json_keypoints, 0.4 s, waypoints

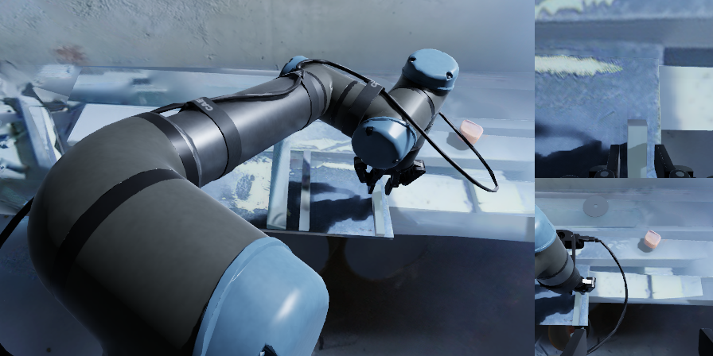R 379 -360 421, 47 -1 -88, -1 -100 1, 88. L 491 -205 71, -4 1 -100, -3 -100 -1, 32. Camera 73 -2 762, 53 4 -85, 5 -100 -2
{"right": {"points": [322.0, -358.2, 527.1, 379.0, -306.0, 420.7, 378.1, -413.5, 421.8]}, "left": {"points": [496.7, -206.7, 190.4, 490.5, -231.2, 70.2, 492.2, -179.4, 70.8]}}

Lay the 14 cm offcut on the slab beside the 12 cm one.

{"right": {"points": [322.0, -358.1, 527.2, 379.0, -306.0, 420.8, 378.1, -413.5, 421.9]}, "left": {"points": [496.6, -206.3, 210.4, 490.1, -236.3, 90.3, 492.7, -174.3, 90.7]}}
